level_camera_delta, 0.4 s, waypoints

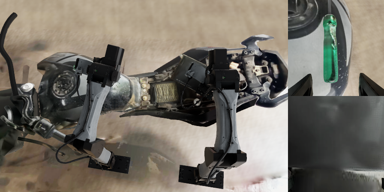R 206 807 326, 6 94 35, 49 -33 81, 85. L -271 759 376, -59 67 45, 27 -37 89, 54. Camera 1821, -8 95 32, 100 8 0

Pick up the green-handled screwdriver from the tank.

R450524527497467499483 L484528517487499500501
